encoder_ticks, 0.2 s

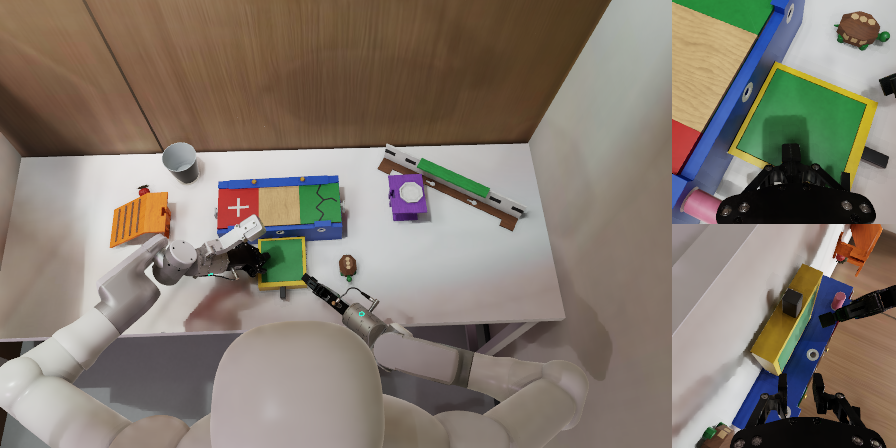R joints 37 51 -82 -118 -62 21 16, 407 6 66, 69 65 -33, -2 47 88, 24. L joints -61 56 79 -98 -55 31 -27, 474 115 59, 32 -63 -71, -89 -45 0, 0. Camera 1 -25 1228, 43 -2 -90, -3 -100 1
2468,2634,1118,710,1343,2290,2225,24,1357,2690,2942,933,1428,2395,1745,0

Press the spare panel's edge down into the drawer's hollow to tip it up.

2468,2634,1118,707,1344,2288,2226,24,1356,2690,2942,933,1428,2395,1744,0
